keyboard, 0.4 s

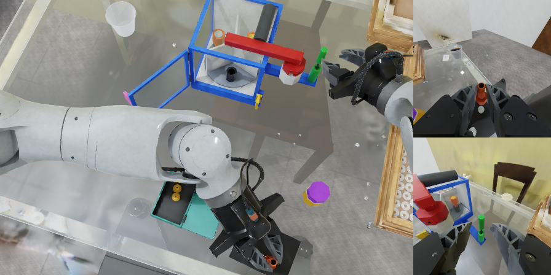R 257 697 413, -40 51 76, 89 0 46, 40. L 114 728 29, 51 57 -65, -79 0 -62, 14. Camera 834, 0 94 34, 100 0 0

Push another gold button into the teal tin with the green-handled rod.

L> a8 f23 w13 x14
